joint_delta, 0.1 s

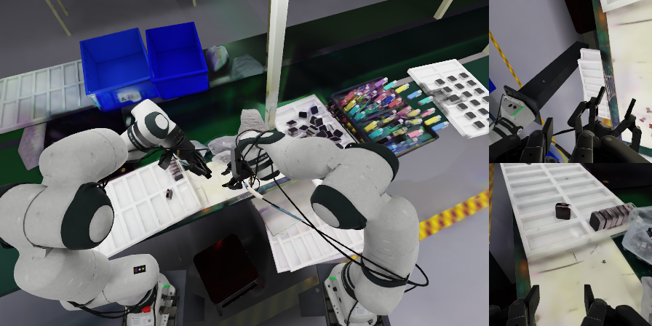R joints 50 23 -10 -124 97 143 -139, 429 91 122, 1 75 -67, 100 5 7, 55. L joints 12 -1 -23 -131 -41 107 -92, 390 144 256, -37 -56 -74, 88 4 -47, 29. Camera -104 3 1147, 52 0 -86, -4 -100 -2

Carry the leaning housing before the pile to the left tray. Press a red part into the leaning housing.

R490462475461425494523501 L479549482550566518430495
